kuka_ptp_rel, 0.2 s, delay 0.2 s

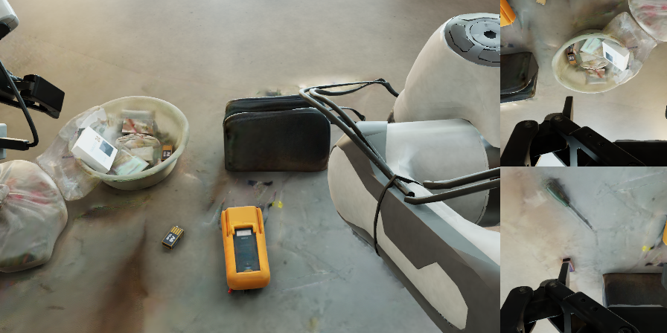R joints 5 -47 6 -165 1 133 3, 355 -200 291, 28 0 -96, -9 100 -2, 88. L joints 2 -64 7 -160 4 126 6, 347 312 411, 49 1 -87, 2 100 3, 88. Camera -74 -44 829, 64 7 -76, 11 -99 0

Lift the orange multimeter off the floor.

R: PTP_REL {A1 1.05, A2 4.96, A3 1.97, A4 1.15, A5 0.77, A6 1.69, A7 1.55}
